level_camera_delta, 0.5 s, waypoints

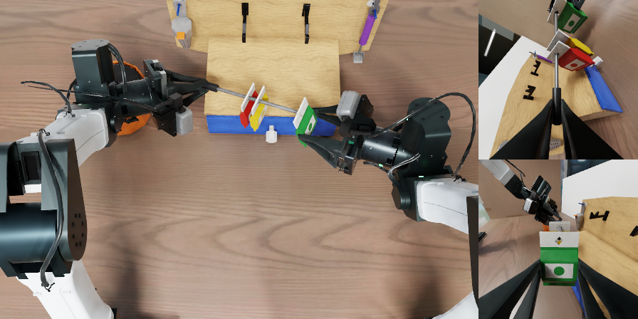R 104 761 344, -90 16 39, 40 0 92, 48. L -79 766 420, 91 25 32, -4 85 -53, 13. Camera 915, -2 94 35, 100 2 0

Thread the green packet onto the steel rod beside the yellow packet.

R500500500500499500455 L510500498500502500487
